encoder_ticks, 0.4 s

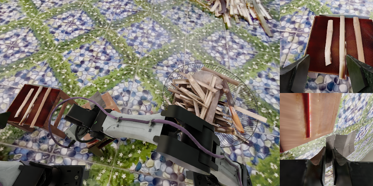R joints 71 134 97 -18 16 -68, 256 185 375, 44 41 -80, 58 55 60, 11. L joints 73 127 54 25 70 46, 257 644 348, 97 -5 -25, -5 -100 0, 70. Camera 23 4 986, 47 -1 -88, 0 -100 2
2852,3577,3148,1838,2230,1277,11,2884,3494,2661,2334,2846,2575,70

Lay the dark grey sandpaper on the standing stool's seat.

2872,3680,3144,1960,2237,1289,0,2884,3494,2661,2334,2846,2575,70
